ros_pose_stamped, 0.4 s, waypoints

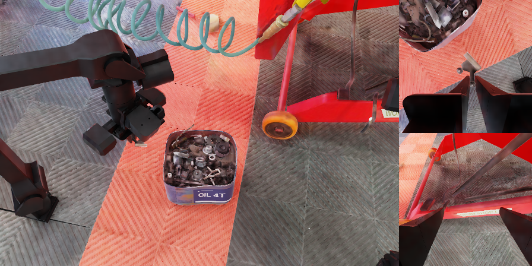R 347 -394 257, 76 1 -65, 1 -100 -1, 86. L 160 195 168, -4 0 -100, -90 43 3, 7. Camera -200 -50 790, 54 13 -83, 24 -97 0
right_pose: {position: {x: 0.3471, y: -0.3942, z: 0.2568}, orientation: {x: -0.910, y: -0.003, z: -0.416, w: 0.006}}
right_gripper: {position: 0.0859}
left_pose: {position: {x: 0.1596, y: 0.1953, z: 0.1680}, orientation: {x: 0.533, y: -0.846, z: -0.010, w: 0.016}}
left_gripper: {position: 0.0065}

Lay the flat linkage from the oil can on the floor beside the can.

right_pose: {position: {x: 0.3471, y: -0.3942, z: 0.2568}, orientation: {x: -0.910, y: -0.003, z: -0.415, w: 0.006}}
left_pose: {position: {x: 0.1588, y: 0.2975, z: 0.0667}, orientation: {x: 0.702, y: -0.712, z: -0.006, w: 0.017}}
left_gripper: {position: 0.0000}
